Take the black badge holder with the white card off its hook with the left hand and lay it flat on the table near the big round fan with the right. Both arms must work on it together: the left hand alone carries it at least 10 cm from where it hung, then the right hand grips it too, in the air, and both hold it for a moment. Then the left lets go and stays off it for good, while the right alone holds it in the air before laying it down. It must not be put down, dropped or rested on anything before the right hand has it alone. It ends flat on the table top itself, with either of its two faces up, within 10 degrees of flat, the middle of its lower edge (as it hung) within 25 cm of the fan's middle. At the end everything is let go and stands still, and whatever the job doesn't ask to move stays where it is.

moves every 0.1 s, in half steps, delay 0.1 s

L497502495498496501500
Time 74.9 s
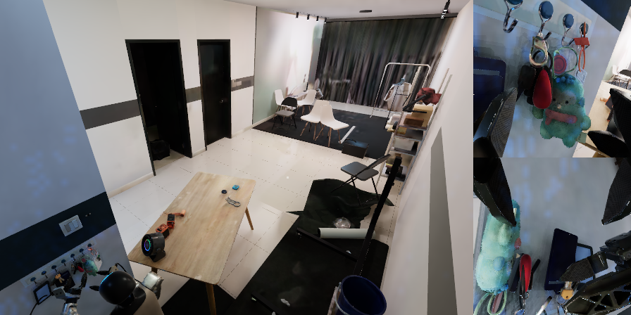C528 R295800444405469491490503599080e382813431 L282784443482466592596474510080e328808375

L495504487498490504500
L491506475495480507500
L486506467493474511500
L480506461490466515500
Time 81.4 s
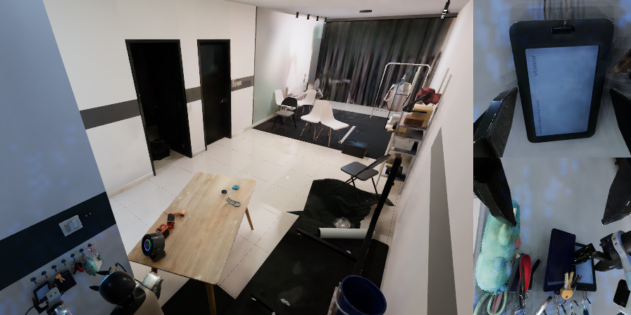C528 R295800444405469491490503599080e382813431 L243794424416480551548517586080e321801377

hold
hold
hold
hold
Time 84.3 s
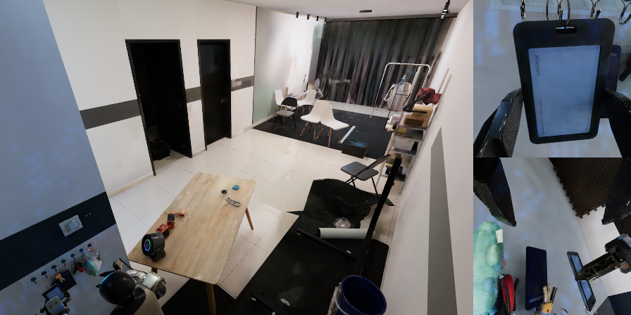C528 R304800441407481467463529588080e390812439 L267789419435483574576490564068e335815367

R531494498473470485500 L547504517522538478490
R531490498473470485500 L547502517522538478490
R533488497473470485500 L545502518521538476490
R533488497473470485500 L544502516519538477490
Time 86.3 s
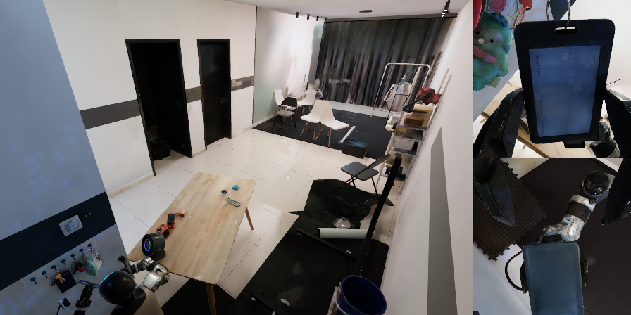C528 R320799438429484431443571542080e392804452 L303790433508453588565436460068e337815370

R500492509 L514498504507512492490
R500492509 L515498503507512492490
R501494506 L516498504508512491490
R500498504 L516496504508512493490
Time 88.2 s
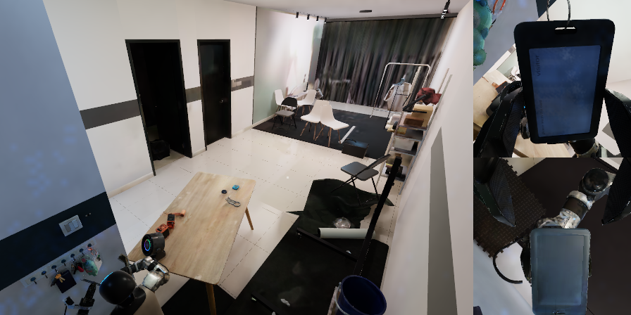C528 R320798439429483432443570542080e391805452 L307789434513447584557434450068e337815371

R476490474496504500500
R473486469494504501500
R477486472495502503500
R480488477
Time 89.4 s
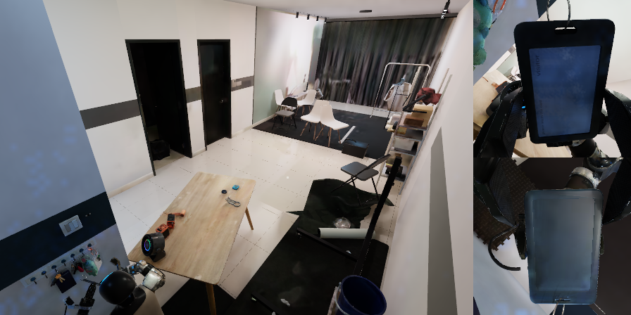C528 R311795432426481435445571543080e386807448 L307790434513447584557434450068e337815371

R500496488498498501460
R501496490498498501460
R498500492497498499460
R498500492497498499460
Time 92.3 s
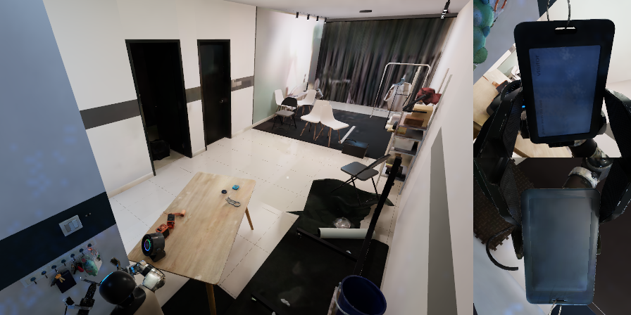C528 R311795431426481435444571542068e386807448 L307790434513448584556434450068e337815371

L500500500501500502513
L498502501500500500511
R496502505503506501490 L497510506494498497500
R496502505503506501490 L497510506494498497500
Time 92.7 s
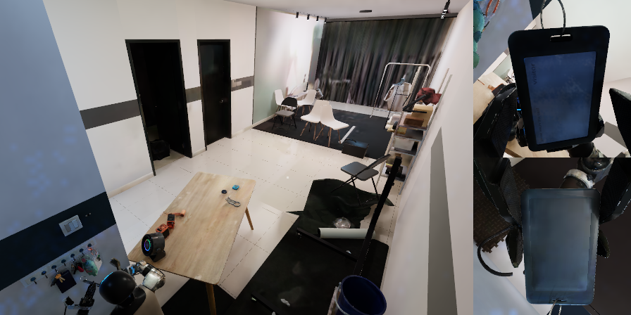C528 R312795431428480434444572540068e386807448 L307788433515445582557437447079e337815371

R497500502 L497512506492498498500
L497512506492498498500
L494520494494498497500
L491528480495498499500
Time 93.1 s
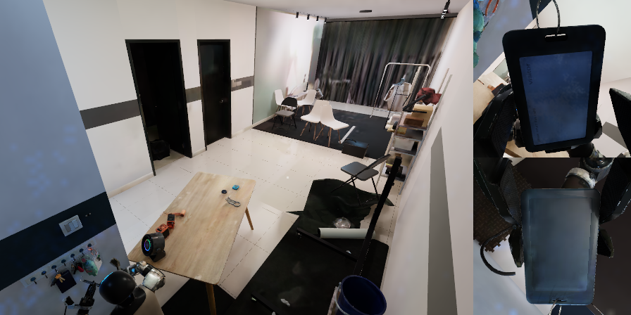C528 R312795431427480435444572541068e386807447 L307788433515445582557436448079e337815370

R509502508504506500490 L490538467495498499500
R520508514508510498490 L488544459494498497500
R540514521512518498490 L490538467494498497500
R553514525516522496490 L489532476492498498500
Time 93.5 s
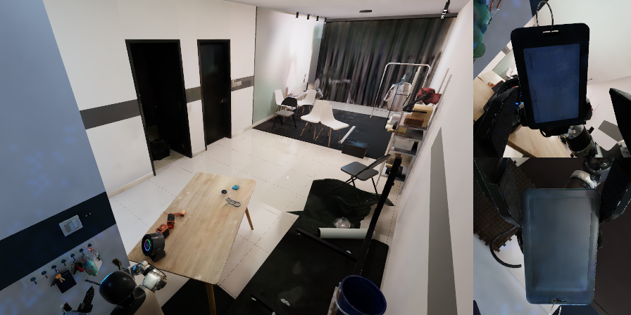C528 R315797433423484438448572546068e391808446 L307793427515444582556437447079e337816367

R565514530519526496490 L491522489492496498500
R569510532520528495490 L491520496492496498500
R570512534521530493490 L493516499492496498500
R570510534521530493490 L494516501492496498500
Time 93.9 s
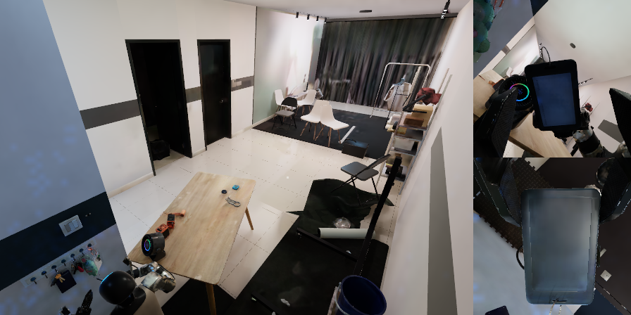C528 R327801438413495451461569562068e405809443 L307794425515444582556437446079e337816365

R545504523514518497490 L492516502492496498500
R546504524514518497490 L492516502492496498500
R556512530515522494490 L493516504492496498500
R548512523512518493490 L493516504492496498500
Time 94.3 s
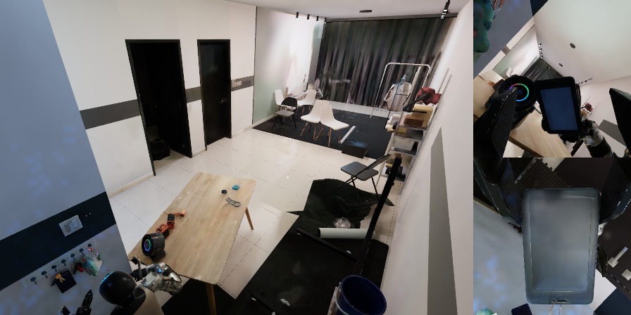C528 R337803442407502463473565571068e415807438 L307794425515444582556437446079e337816365

R547512526515520494490 L493516504492496498500
R558516529517524490490 L493516504492498498500
R549516525513520490490 L493516504492498498500
R550512527514520492490 L494512501494498497500
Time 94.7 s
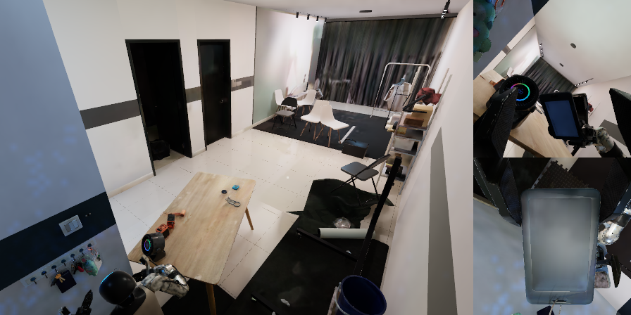C528 R345806447403509475485560579068e424803431 L306794425515445582556436447079e337816365

R558516534515522489490 L496510500495498499500
R550518527512520489490 L497508502
R551514529512520489490 L496508500
R562518532513524486490 L496508500
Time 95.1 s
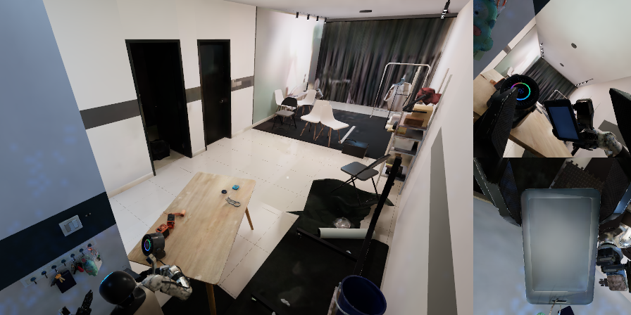C528 R353807451402514486496555583068e429799425 L306795425515445582556436447079e337816365

R553518528511520487490 L496508500
R552516530512520489490 L496508500
R561522534512524484490 L496508500495498499500
R554522529508520486490 L497508502
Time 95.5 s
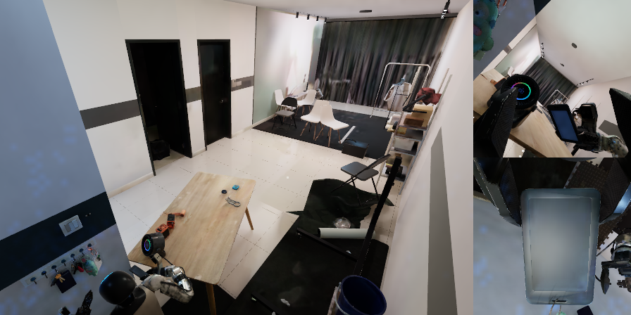C528 R362810456402520500511550586068e432796420 L306795425514446583556435448079e337816365

R556522533509522483490 L498506501
R566524538510526481490 L498506501
R556522530507522484490 L498506501
R556522533507522484490 L498506501
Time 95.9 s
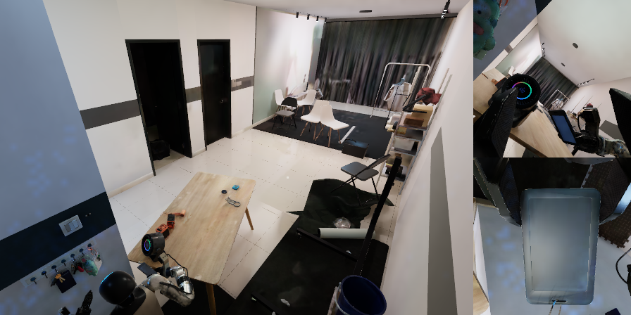C528 R370813461405527513525544586068e434794415 L306795425514446583556435448079e337816365

R563526538507526480490 L498506501
R578532548507532475490 L498506501
R579534549508534474490 L498504501
R578534552507534473490
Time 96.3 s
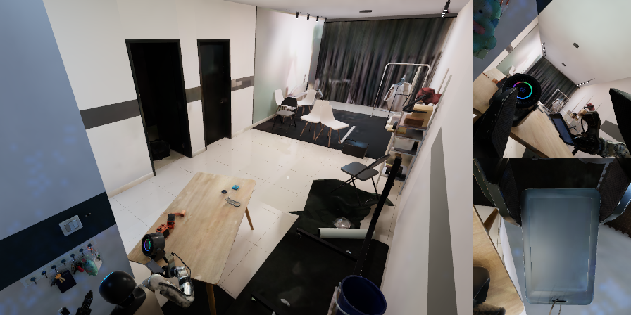C528 R379817468410534528541538583068e434792413 L306795425514447583556435449079e337816365

R577534550506534471490
R574534552505534472490
R572534553502534471490
R568534555502534471490
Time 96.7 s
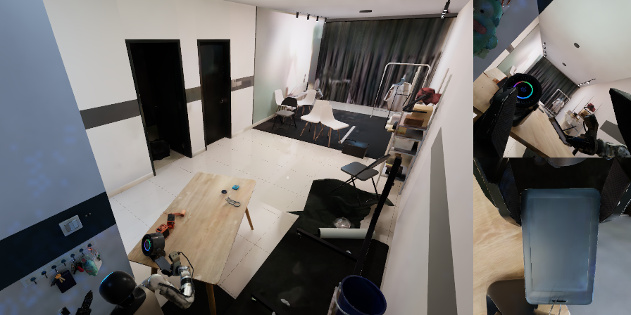C528 R388822477422543546560529575068e434793413 L306795425514447584556435449079e337816365

R566536555499534470490
R560536556499534470490
R557536555499534470490
R551538556497534470490
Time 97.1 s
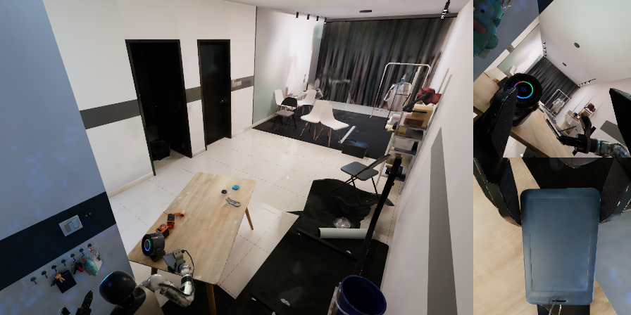C528 R395827487438552559576521562068e433795417 L306795425514447584556435449079e337816365

R547538558497534470490
R539540561494534469490
R535542558492534470490
R528542553491532473490
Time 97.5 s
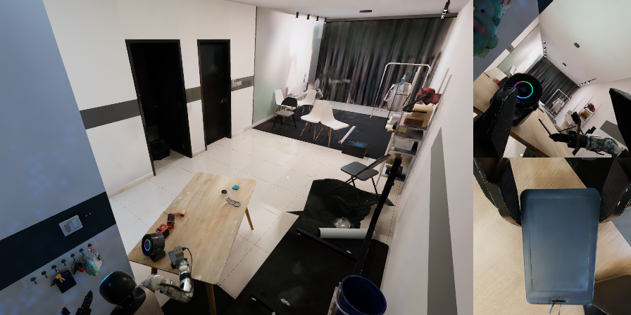C528 R397833498456559567588512547068e429799425 L306796425514447584556435449079e337816365

R527540547490530474490
R525534539492524477490
R524528530493520479490
R524524518496514484490
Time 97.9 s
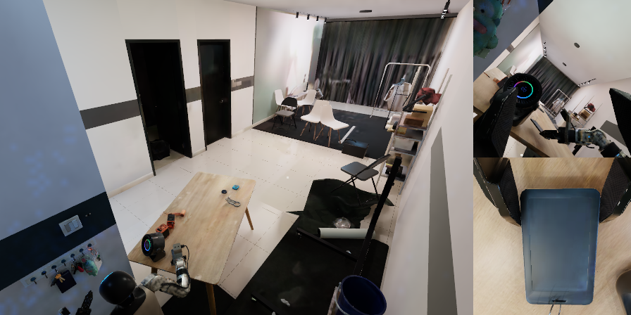C528 R397838506471566569594506534068e424803432 L306796425514447584556435449079e337816365

R523522512497508486490
R523520508499504489490
R522518506501504490490
R521510504502502492490
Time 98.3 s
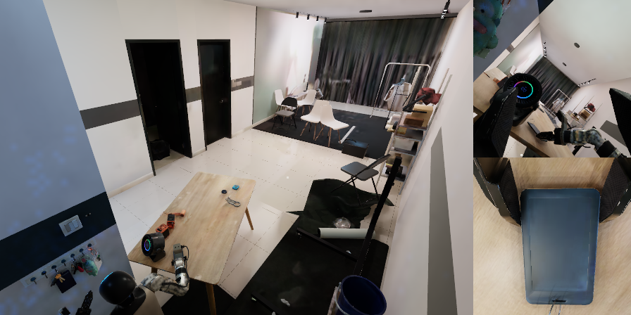C528 R398842507476568569595503531068e423804434 L306796425514447584556435449079e337816365

R518504503501502495490
R519502501501502495514
R519500501501502493513
R518500503501502493510
